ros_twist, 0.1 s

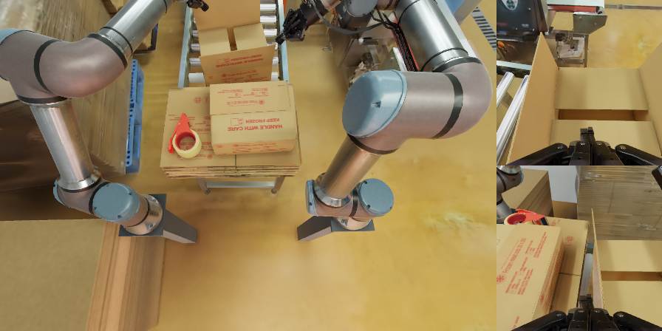R 540 -128 1169, -8 67 -74, 99 14 2, 1. L 724 145 1158, 10 -56 -82, -99 -15 -2, 0. Camera -182 -2 1822, 36 -1 -93, -2 -100 0

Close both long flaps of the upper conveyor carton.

right_twist: {linear: {x: 0.000, y: 0.000, z: 0.000}, angular: {x: 0.00, y: 0.00, z: 0.00}}
right_gripper: {position: 0.000}
left_twist: {linear: {x: 0.002, y: 0.002, z: -0.006}, angular: {x: 0.00, y: 0.00, z: 0.00}}
left_gripper: {position: 0.000}
